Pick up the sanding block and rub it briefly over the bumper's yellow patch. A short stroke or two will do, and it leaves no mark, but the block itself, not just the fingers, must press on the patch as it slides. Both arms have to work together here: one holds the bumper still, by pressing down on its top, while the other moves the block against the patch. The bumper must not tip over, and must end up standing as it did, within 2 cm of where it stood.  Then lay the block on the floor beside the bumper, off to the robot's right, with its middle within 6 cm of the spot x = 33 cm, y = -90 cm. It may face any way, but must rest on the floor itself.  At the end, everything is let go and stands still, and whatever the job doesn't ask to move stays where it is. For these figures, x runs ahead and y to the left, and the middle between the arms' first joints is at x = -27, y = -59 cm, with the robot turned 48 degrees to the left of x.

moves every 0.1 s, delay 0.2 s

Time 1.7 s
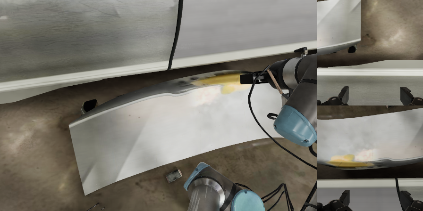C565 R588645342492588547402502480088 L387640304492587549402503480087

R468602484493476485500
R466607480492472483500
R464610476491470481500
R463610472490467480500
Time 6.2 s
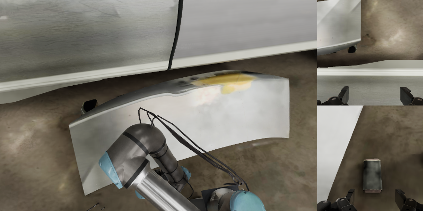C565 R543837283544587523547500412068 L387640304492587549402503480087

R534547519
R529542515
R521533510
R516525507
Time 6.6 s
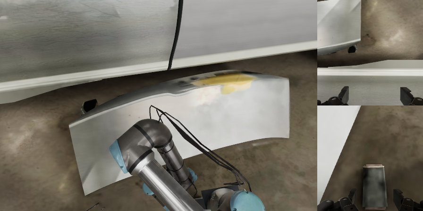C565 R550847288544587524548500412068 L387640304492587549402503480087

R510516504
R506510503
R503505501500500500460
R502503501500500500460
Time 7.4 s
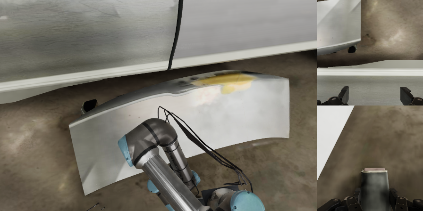C565 R555855290544587524548500412051 L387640304492587549402503480087

R500500500500500500460
R500500500500500500460
hold
hold
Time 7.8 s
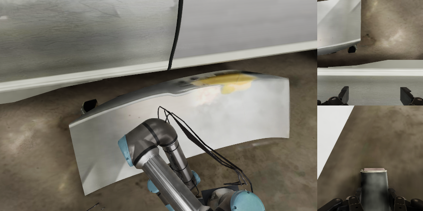C565 R555855290544587524548500412048 L387640304492587549402503480087

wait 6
R500494500
R500489500
R501471501499500499490
R501455503498500499490
R505433511496500497490 L504503502500500500460
R509415517494500495490 L509506505500500500460
R517404529494501495490 L522516512499500500460
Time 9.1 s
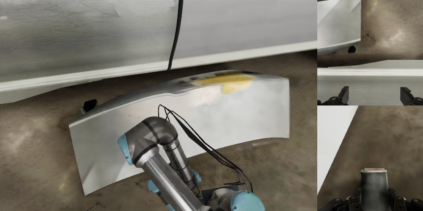C565 R555849290545586523548499412048 L387640304492587549402503480087

R524398538495502496490 L534525519
R533399548497503498490 L551538528498499500460
R540402555500504500490 L565549536497499500460
R547407562502504502490 L576558543497498500460
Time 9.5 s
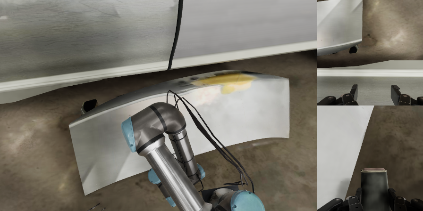C565 R559828297548586519547493412048 L391643307493587549402503480054

R552412567505505504490 L583564546496498500460
R558418570506505505490 L587568548496498499460
R561422573508505506490 L589571549495498499474
R566428575509505507490 L589573549495498499488
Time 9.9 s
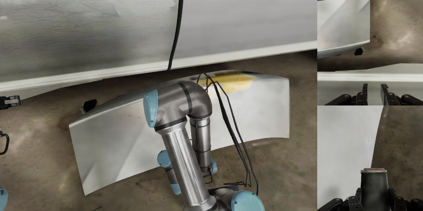C565 R569806312547586518544494411048 L408656317492588546402502479019

R569431576509505507490 L588574550494498500493
R572436577509505508490 L587576550494498500500
R575440578509506508490 L586577550494498500500
R577446579509506508490 L585578550494498499500
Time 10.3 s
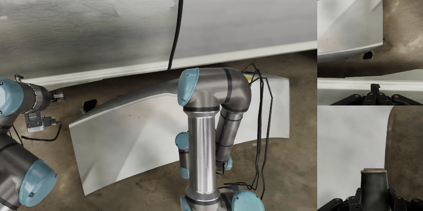C565 R583788330543588522540503409048 L429673329492590542403502477000

R579450581509506507490 L584579550495498499500
R581455583509506507490 L582581550494498499500
R582458584508506506490 L581583550494498499500
R583463585507505506490 L578585550494498499500
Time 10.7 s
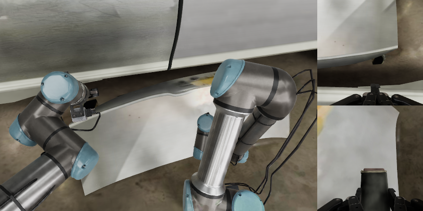C565 R601776349538589526535512407048 L449691341492592537403501476000

R583466586506505505490 L576587551495498499500
R583472588505505505490 L573590551495498499500
R582476589504504504490 L570592551496498499500
R579483592504504504490 L565596550496498500500
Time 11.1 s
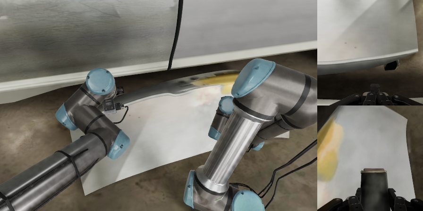C565 R620767370535589529530519407048 L468711354492594533403501474000

R577488595504504503490 L561599549497498500500
R567499595503503503490 L553600547
R558507595502502502490 L545600545
R542515587 L534592539
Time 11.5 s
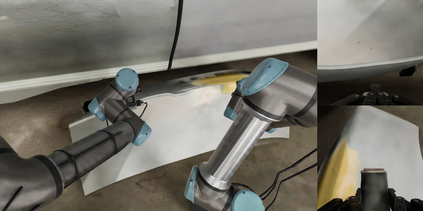C565 R640763392534589531526523406048 L484733366492595529404500472000

R529521578 L525584534
R516522562 L515569526
R506521549 L508555520
R501517535 L504541514
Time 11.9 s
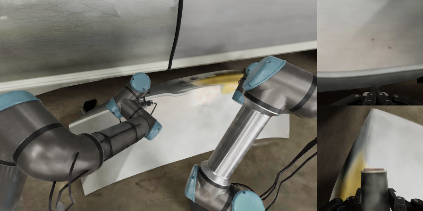C565 R651766414533589532525525406048 L493755376491595529404500472000

R498514525 L502530510
R498509516 L501519506
R498506510 L500512504
R498503505 L500507502
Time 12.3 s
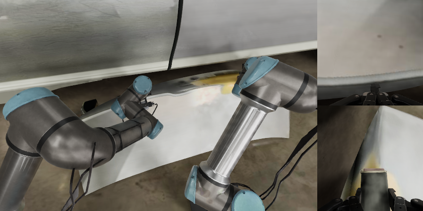C565 R653770423533589532525525406048 L494766380491595528404500472000

R498502502 L500504501
R498501501 L500502501
R498501500
hold
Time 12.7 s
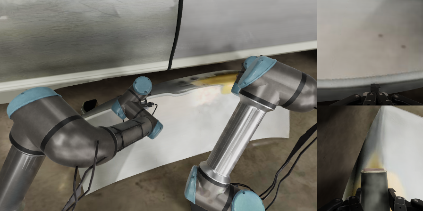C565 R652771425533589532525525406048 L494768380491595528404500472000

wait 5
L500500499
L499501499
L499502499
L499502498
L499503498
L499503498
L499503498
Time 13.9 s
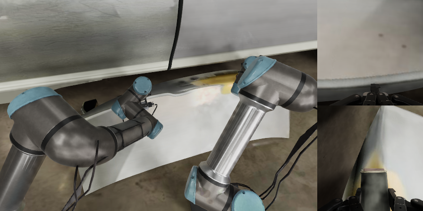C565 R652771425533589532525525406048 L494769381492595529404500472000

L499503498
L499503498
L499503498
L499504498
L499504498
L499504497
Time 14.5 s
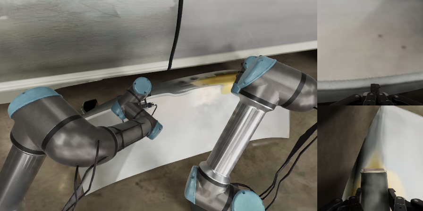C565 R652771425533589532525525406048 L494770380492595529404500472000

L499503497
L499503497
L499503498
L500503498
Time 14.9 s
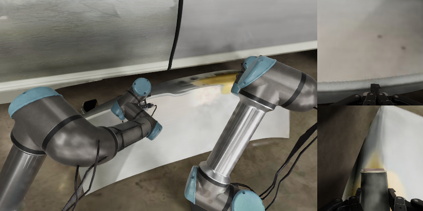C565 R652771425533589532525525406048 L494770380492595529404500472000

L500503498
L500503498
L500503498
L500503498
L500503498
L500503498
L500503498
L500503498
L500503498
L500503498
L500503498
L500503498
L500503498
L500503498
L500503498
L500503498
L500503498
L500503498
L500503498
L500503498
R500501500 L500503498
L500503498
L500503498
L500503498
R498501499 L500503498
R497501498 L500503498
R493501497 L500503498
R490501496 L500503498
R488501496 L500504498
R487499496 L500504497
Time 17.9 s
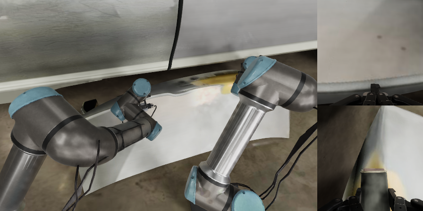C565 R651771425533589532525525406048 L494770380492595529404500472000

R487499496 L500504497
R487499495 L500504497
R487499495 L500500500
R487499495
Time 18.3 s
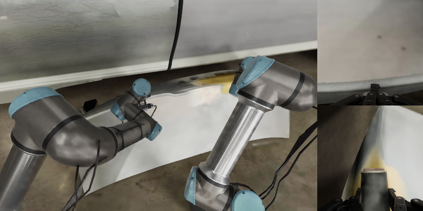C565 R649771424533589532525525406048 L494770380492595529404500472000

R486499495
R486499495
R486499495
R486499495
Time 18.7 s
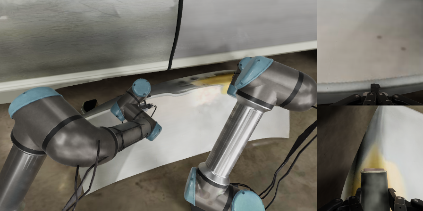C565 R646771423533589532525525406048 L494771380492595529404500472000

R486499495
R486499495
R487498495
R487498495
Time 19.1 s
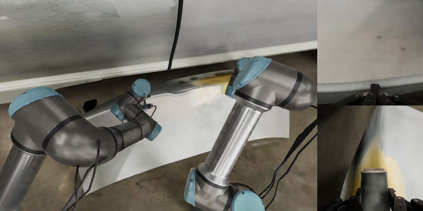C565 R642771422533589532525525406048 L494771379492595529404500472000

R487498495
R486499495
R486499495
R486499495
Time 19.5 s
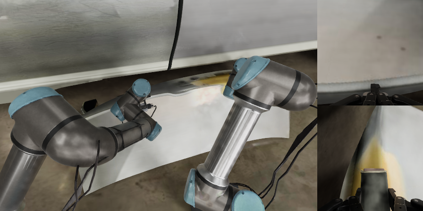C565 R639771421533589532525525406048 L494771379492595529404500472000

R486499495
R487499495
R487499495
R487499495
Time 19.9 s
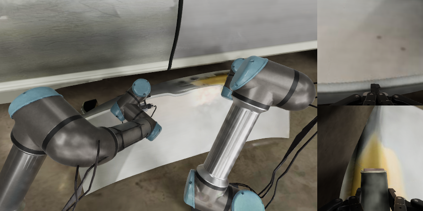C565 R636771420533589532525525406048 L494771379492595529404500472000

R487499495
R486499495
R486499495
R486499495
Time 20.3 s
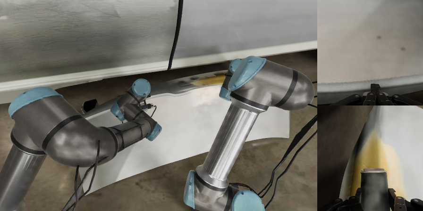C565 R633770419533589532525525406048 L494771379492595529404500472000

R487499495
R487499495
R487500495
R487500495
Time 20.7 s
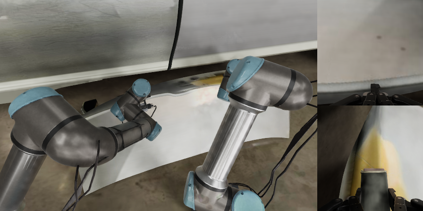C565 R630770418533589532525525406048 L494771379492595529404500472000

R486500495
R486499495
R486499495
R486499495
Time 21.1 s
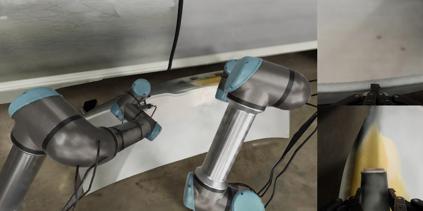C565 R627770417533589532525525406048 L494771379492595529404500472000

R487499495
R487499495
R487499495
R486499495
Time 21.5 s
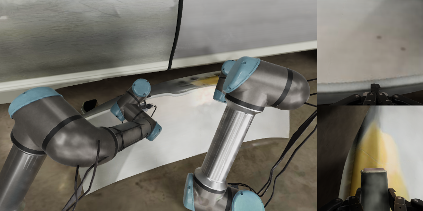C565 R624770417533589532525525406048 L494771379492595529404500472000

R486500495
R486500495
R487500495
R487500495
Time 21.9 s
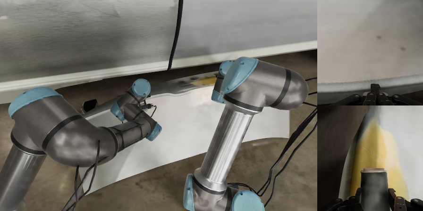C565 R621770416533589532525525406048 L494771379492595529404500472000

R486500495
R486500495
R487496494
R488492493
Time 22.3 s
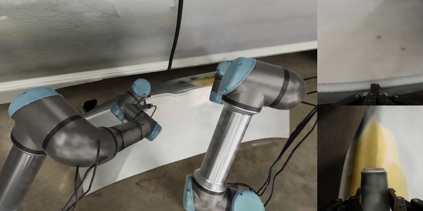C565 R618769415533589532525525406048 L494771379492595529404500472000

R492486490
R495481486
R499479482
R502478478
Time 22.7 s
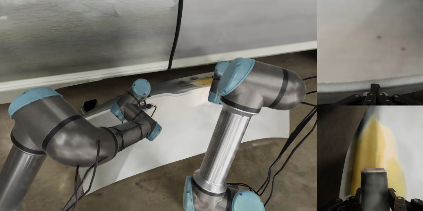C565 R615768413533589532525525406048 L494771379492595529404500472000

R503483481
R503489486
R502494491
R501497495
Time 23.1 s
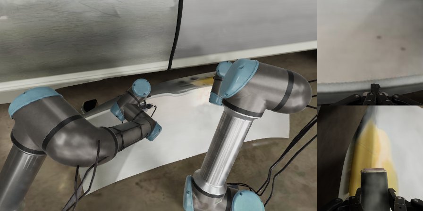C565 R615763409533589532525525406048 L494771379492595529404500472000

R500500500
R500500500
hold
hold
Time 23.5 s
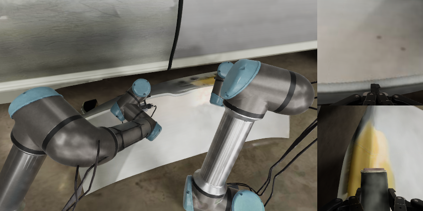C565 R616762408533589532525525406048 L494771379492595529404500472000

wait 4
R501498495 L501498501
R503496490 L501495501
R508492475 L501489501
R513488460 L501483500
R521493439499502500490 L500466496
R528499422498505499490 L500452491
R534512408497509499490 L498441481501500500540
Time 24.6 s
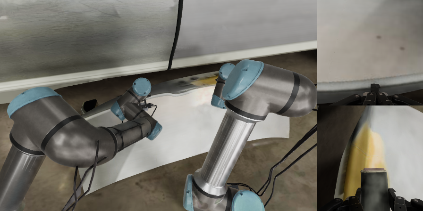C565 R617760403533589532525525406048 L494769380491595528404500472000

R537523400496512498490 L498433472501500500540
R539534397494515498490 L497431462501500500540
R539542396493517497490 L496431454500500500540
R539551397492519497490 L496438452500500500540
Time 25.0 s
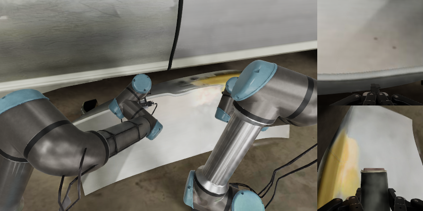C565 R625762383535589528519523404048 L494756376491595529404500472006

R538557398492521497490 L495445451500500500540
R537562400491522497490 L496457459500500500540
R536566402491523497490 L497468467500500500540
R535571405491523497490 L498479478500500500540
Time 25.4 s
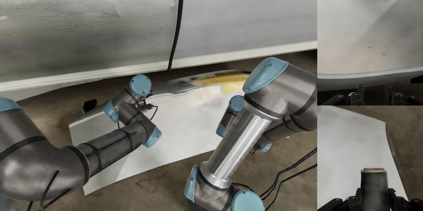C565 R635774359541590517505516401048 L493741365492595529404500472044

R533574408491523497490 L498488486500500500526
R531579412491523497490 L499493493500500500512
R530583415491522497490 L499496496500500500507
R528588421492521498490 L499498498
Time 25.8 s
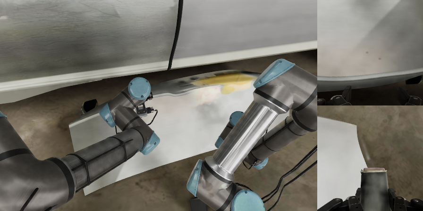C565 R645790337545589502486509401048 L492735359492595529404500472083

R526592425493519498490 L499498499
R523597432494516498490
R520602439495514498490
R516599450496509499490
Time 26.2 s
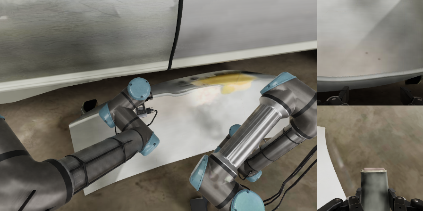C565 R652811318546588488469503405048 L492735358492595529404500472087

R512596460497506499490
R508584471498503500490
R505573480
R502556487
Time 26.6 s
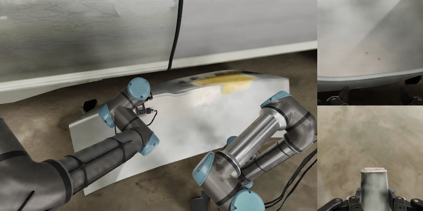C565 R657835306546587481461500408048 L492734358492595529404500472087

R501542492
R500530494
R500522496
R499514497
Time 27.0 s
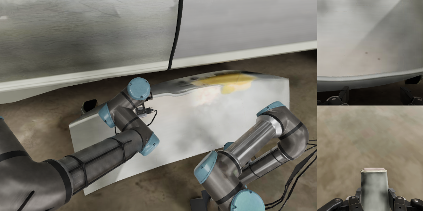C565 R658850302546587480460500408048 L492734358492595529404500472087

R499509498
R499505499
R499502499
hold
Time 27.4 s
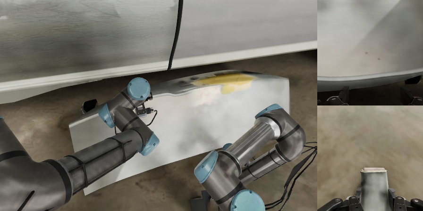C565 R658854302546587480460500408048 L492734358492595529404500472087

hold
hold
R499500499500500500522
R499500499500500500522
R500500499500500500522
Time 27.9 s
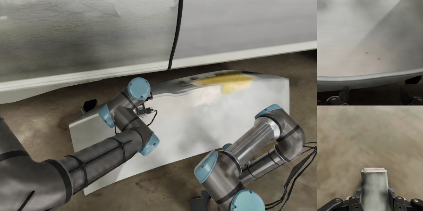C565 R658854302546587480460500408048 L492734358492595529404500472087

R500500500500500500522
R500500500500500500518
hold
hold
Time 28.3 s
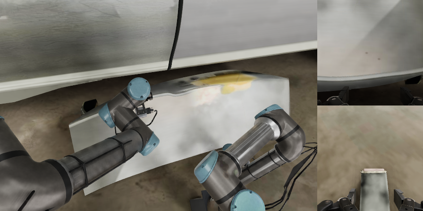C565 R658854302546587480460500408070 L492734358492595529404500472087

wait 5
R499495501500500500518
R497490501500500500518
R494474503500500500518
R492459505500500500518
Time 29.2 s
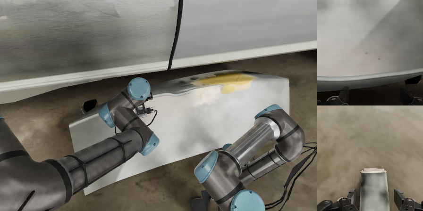C565 R658854301545587480460500408070 L492734358492595529404500472087

R488443507
R485431508
R485431508
R485434507
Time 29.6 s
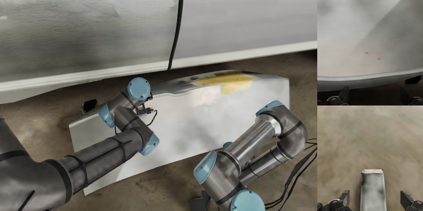C565 R655846302545587480460499408088 L492734358492595529404500472087

R488447506
R491459504
R495473503
R497484502
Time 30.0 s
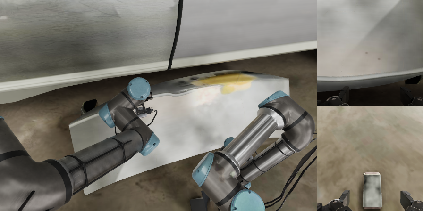C565 R652830304545587480460499408088 L492734358492595529404500472087

R499491501
R500495501
R501497501
R501498501
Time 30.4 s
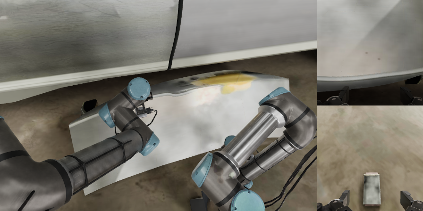C565 R651826304545587480460499408088 L492734358492595529404500472087

hold
hold
hold
hold
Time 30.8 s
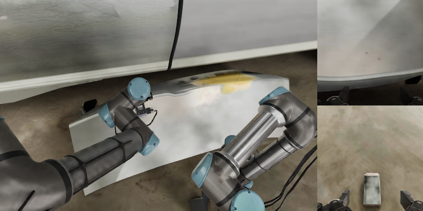C565 R651825305545587480460499408088 L492734358492595529404500472087

hold
R501505499501500501484
R502510499502500502484
R505524498504500509484
R508537498507500515490
R511551497509500520500
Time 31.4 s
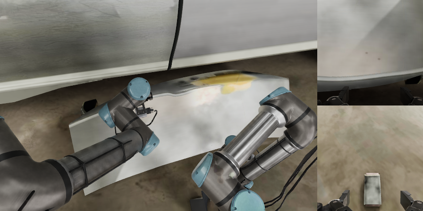C565 R651826305544588480460500408074 L492734358492595529404500472087

R514563495510500523500
R514565495508500518500
R514564494506500512500
R512554495504500507500
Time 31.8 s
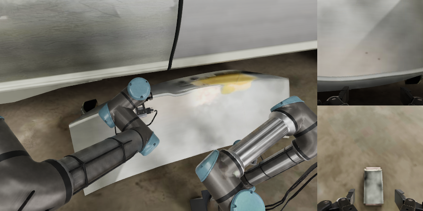C565 R654836304531594486460499408072 L492734358492595529404500472087

R510545495502500503500
R507534496
R505526497
R503517498
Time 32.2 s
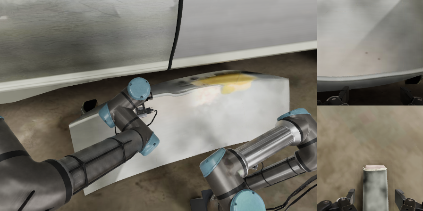C565 R657850303524596489460500408072 L492734358492595529404500472087

R502511498
R500507499500500501460
R500504499500500501460
R499503499500500500460
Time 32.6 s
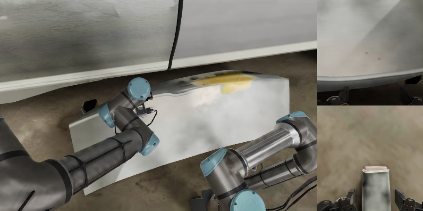C565 R658854302524597490460500408072 L492734358492595529404500472087

R499502499
R499502500500500500460
R500501500500500500460
R500501500500500500460
